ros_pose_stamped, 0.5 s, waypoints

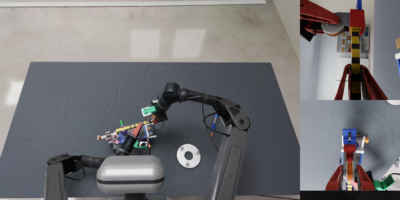R 438 -87 265, -7 26 -96, -97 -26 0, 25. L 412 -5 225, 87 -50 0, -1 -3 -100, 12. Camera 65 -30 1208, 45 -3 -89, -3 -100 2
right_pose: {position: {x: 0.4380, y: -0.0872, z: 0.2647}, orientation: {x: -0.786, y: 0.603, z: 0.108, w: 0.082}}
right_gripper: {position: 0.0250}
left_pose: {position: {x: 0.4122, y: -0.0049, z: 0.2253}, orientation: {x: -0.363, y: 0.605, z: -0.620, w: 0.343}}
left_gripper: {position: 0.0120}

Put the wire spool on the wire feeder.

right_pose: {position: {x: 0.4390, y: -0.0922, z: 0.2649}, orientation: {x: -0.787, y: 0.602, z: 0.111, w: 0.081}}
right_gripper: {position: 0.0000}
left_pose: {position: {x: 0.4119, y: -0.0069, z: 0.2264}, orientation: {x: -0.363, y: 0.606, z: -0.618, w: 0.345}}
left_gripper: {position: 0.0000}
